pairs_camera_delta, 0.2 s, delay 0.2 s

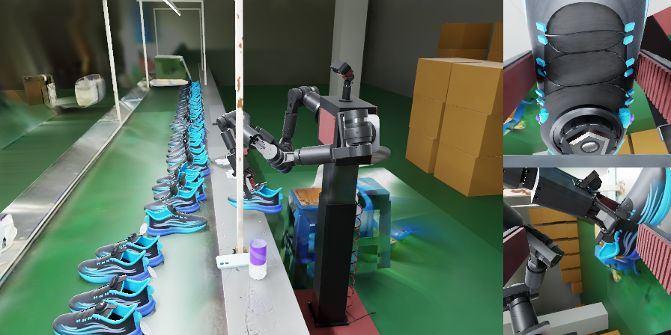R -33 -97 1906, 1 57 -82, 0 82 57, 84. L 7 126 1761, 40 90 17, 36 -33 88, 76. Camera 847, 0 -94 -34

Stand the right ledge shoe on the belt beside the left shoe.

R: position x=+0 y=+0 z=+0 grip=+1 | L: position x=-1 y=-8 z=+4 rotation rx=-0.2 ry=+1.4 rz=+1.0 grip=-41
